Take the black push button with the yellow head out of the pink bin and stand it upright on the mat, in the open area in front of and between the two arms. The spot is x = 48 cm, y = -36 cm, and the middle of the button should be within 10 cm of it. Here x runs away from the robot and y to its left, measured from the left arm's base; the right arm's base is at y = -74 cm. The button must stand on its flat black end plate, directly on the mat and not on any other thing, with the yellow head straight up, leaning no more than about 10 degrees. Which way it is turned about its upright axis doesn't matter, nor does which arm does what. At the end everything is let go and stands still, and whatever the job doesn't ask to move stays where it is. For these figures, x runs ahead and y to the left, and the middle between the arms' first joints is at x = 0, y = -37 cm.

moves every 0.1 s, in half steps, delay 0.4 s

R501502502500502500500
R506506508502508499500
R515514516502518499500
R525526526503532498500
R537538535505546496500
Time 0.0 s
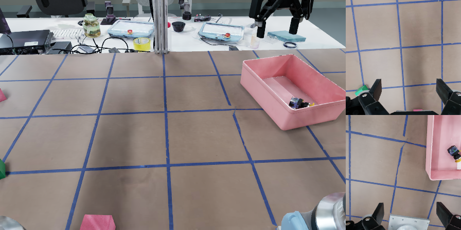C541 R565561389505599484597500524087 L437547396503600508600497500087

R547548544506558495500
R559558553507570492500
R571566559508582491500
R581574561508592491500
R592580563509600493500
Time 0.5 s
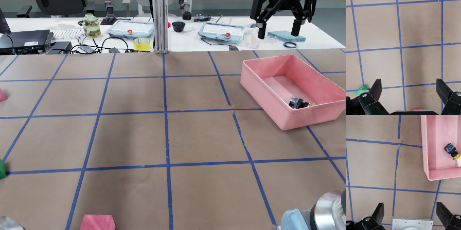C541 R567564391504599484599498513087 L437547396503600508600497500087

R599584562509606493500
R606588562511610491500
R613592557509614493500
R616592551509616493500
R620594546509616493500
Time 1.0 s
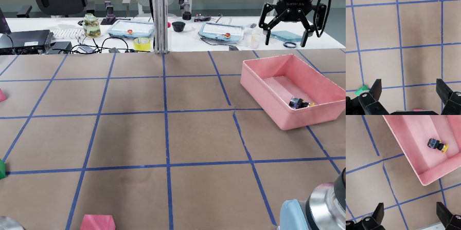C541 R579575401502599488594494465087 L437547396503600507600497500087

R619592539509616493500
R618590535508614494500
R615586527509610495500
R610580521508604497500
R604574516508596497500
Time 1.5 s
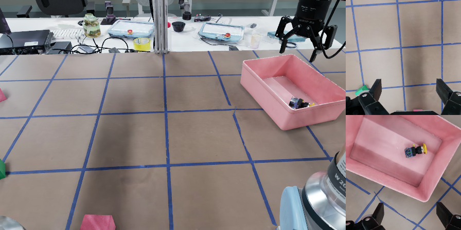C541 R595587409500600492562494422087 L437547396503600507600497500087

R594568510506588498500
R582560507506578498500
R569552504506566498500
R557542501504554499500
R541530501503538500500
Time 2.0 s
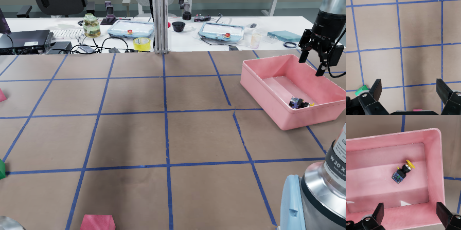C541 R611599413500600497511497401087 L437547396503600507600497500087

R526520500503524500500
R516512501501514502500
R507506499500508500500
R504504499
hold
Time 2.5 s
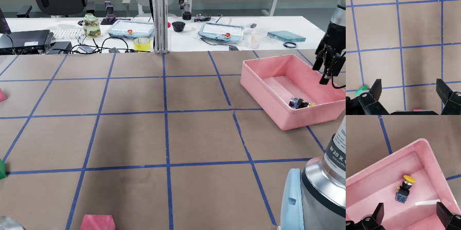C541 R621606414500600500478500402087 L437547396503600507600497500087

hold
hold
R500514500500506500500
R500548503500522500500
R495590504500542500500
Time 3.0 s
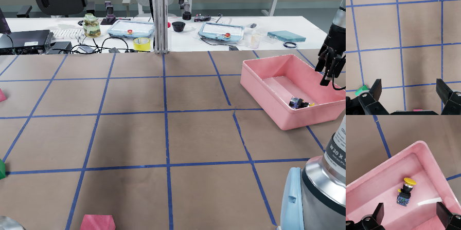C541 R623607414500600500474500404087 L437547396503600507600497500087

R493624501500558500500
R489638499500566500500
R489622496500558500500
R491588495500542500500
R492554496500526500500
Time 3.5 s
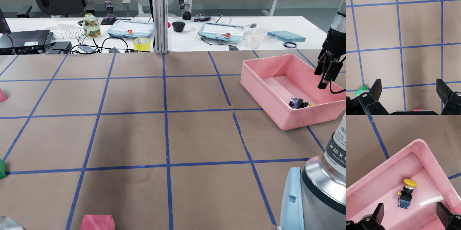C541 R623612414500600500466500406087 L437547396503600507600497500087

R495530496500514500500
R496514498500506500500
R497506500
R497504500
hold
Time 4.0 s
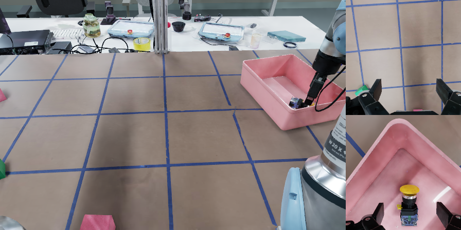C541 R622628413500600500442500418087 L437547396503600507600497500087

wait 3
R498506501
R498510501
R498514501
R498516501
R498516501
R500514500
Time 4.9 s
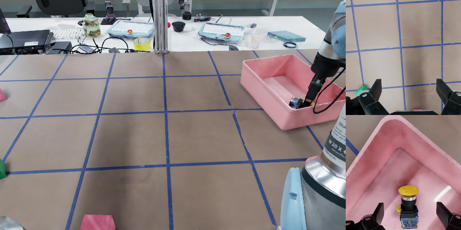C541 R622630413500600500441500420087 L437547396503600507600497500087

R500514500
R500510500
R500510500
R500508500
R500508500
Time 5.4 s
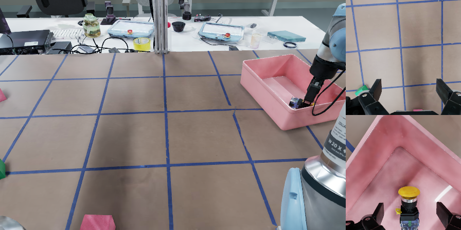C541 R622632413500600500441500419087 L437547396503600507600497500087

R500508500
R501508502
R501508502
R501508502
R500508500
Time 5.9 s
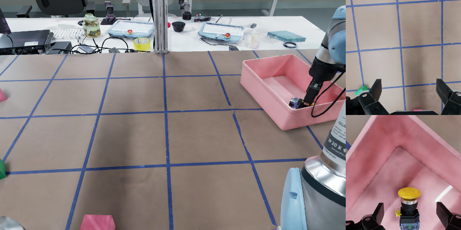C541 R622633413500600500441500419087 L437547396503600507600497500087

R500508500
R500508500500500500460
R500508500500500500460
R500508500500500500460
R500506500
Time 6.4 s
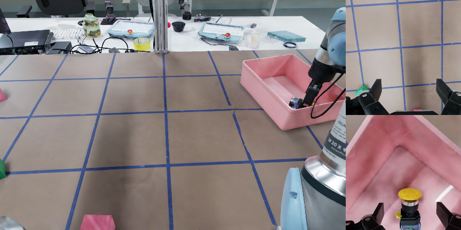C541 R622635413500600500441500419087 L437547396503600507600497500087

R500504500500500500460
R500502500500500500460
R500500500500500500460
R500498500500500500460
R500498500500500500460
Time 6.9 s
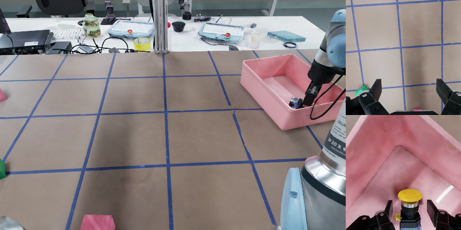C541 R622636413500600500441500419054 L437547396503600507600497500087

R500498500500500500470
R500498500500500500470
R500498500500500500470
R497494502500502503490
R485484507496504505490
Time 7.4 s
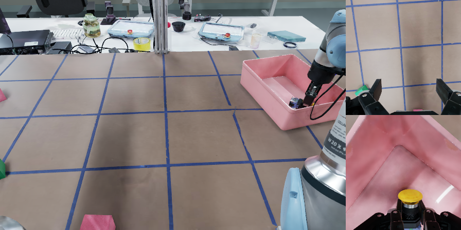C541 R622636413500600500441500419030 L437547396503600507600497500087

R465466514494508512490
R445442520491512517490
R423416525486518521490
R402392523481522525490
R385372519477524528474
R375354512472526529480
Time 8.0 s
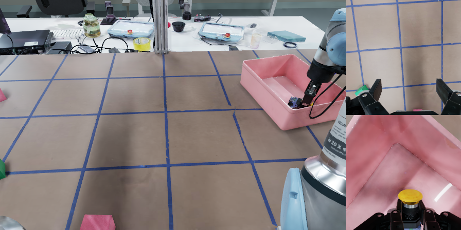C541 R619634414497600498439496421030 L437547396503600507600497500087

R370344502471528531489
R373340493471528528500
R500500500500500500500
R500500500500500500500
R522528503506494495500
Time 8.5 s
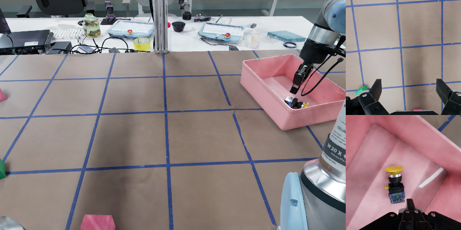C541 R605619417484598489433481429000 L437547396503600507600497500087

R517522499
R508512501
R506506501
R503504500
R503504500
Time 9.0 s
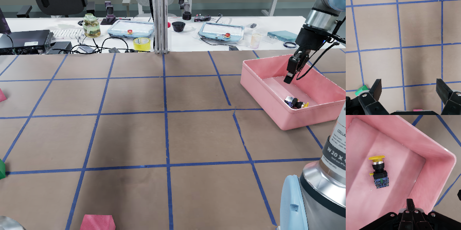C541 R599611417478596485431474433000 L437547396503600507600497500087

R503504500
R507502499502500499540
R514500499503498498540
R519500498505498496540
R519498498505498496540
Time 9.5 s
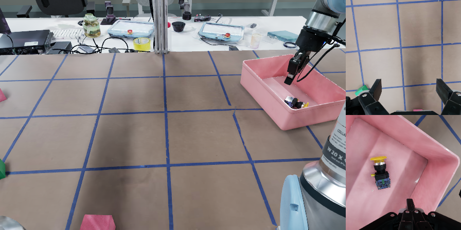C541 R599612417478597485431474432000 L437547396503600507600497500087

R519494498506498495540
R517494499505498496540
R517494499505498496540
R516494501505498496540
R514494499505498496540
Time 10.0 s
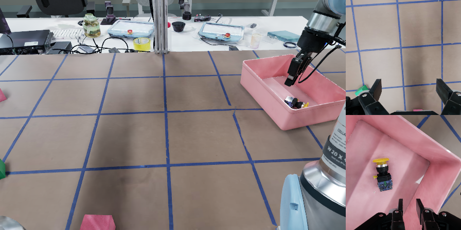C541 R601613416480597486431476432033 L437547396503600507600497500087

R513494500505498496528
R512496499505498496513
R510496500504498499507
R510496500
R510496500504498499500
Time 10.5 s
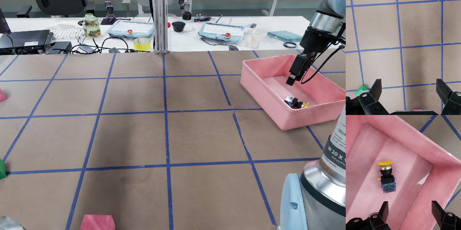C541 R603612416482598488432478430077 L437547396503600507600497500087

R510496500
R510494500
R510494500503498498500
R510494500
R510496500
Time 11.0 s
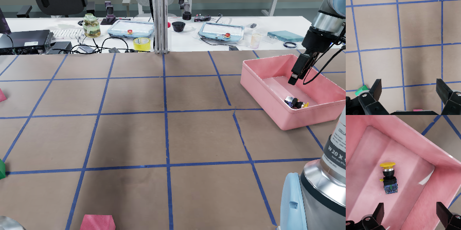C541 R604612416482598489432480429087 L437547396503600507600497500087

R508496501503498498500
R508496501
R507496499
R506496501
R503496500
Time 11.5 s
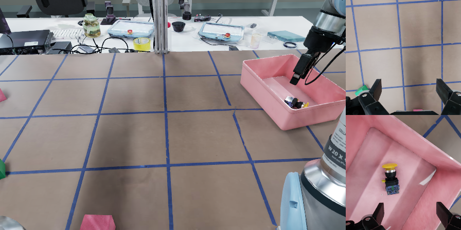C541 R606612416483598490433482428087 L437547396503600507600497500087

R503496500
hold
hold
hold
hold
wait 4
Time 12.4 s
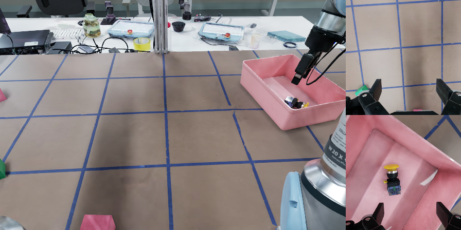C541 R607611416484598491433483428087 L437547396503600507600497500087

R506514501503500498500
R523544500509496493500
R542580498516492488500
R559608494521488481500
R564620488522488480500
R557604486518490481500
R540574486513492487500
R525546490507496492500
R512526493
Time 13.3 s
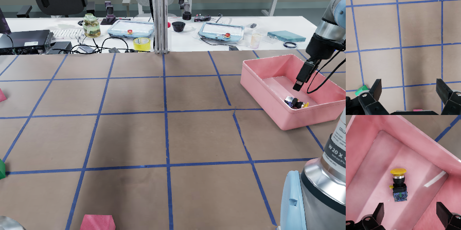C541 R612620416490599498435492425087 L437547396503600507600497500087

R506514495
R503510498
R502506499
R500506500
R499504498
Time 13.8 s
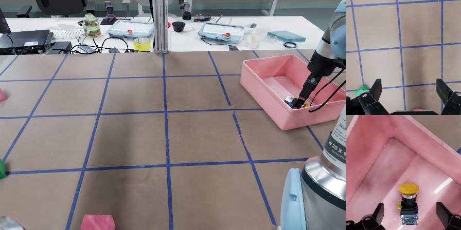C541 R617629414496600504437500423087 L437547396503600507600497500087

R499504498
R499504498
R499504498
hold
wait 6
R501504502
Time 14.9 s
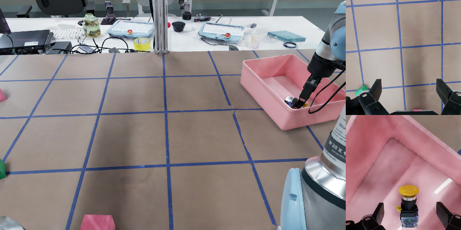C541 R617629414496600503437500423087 L437547396503600507600497500087

R501508502
R501512502
R500514500
R500514500
R500514500
R498512501
R498510501
R498510501
R500508500
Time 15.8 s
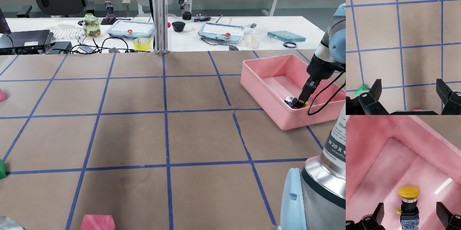C541 R617631414496600503437500423087 L437547396503600507600497500087

R500508500
R500508500
R500508500
R500508500
R500508500
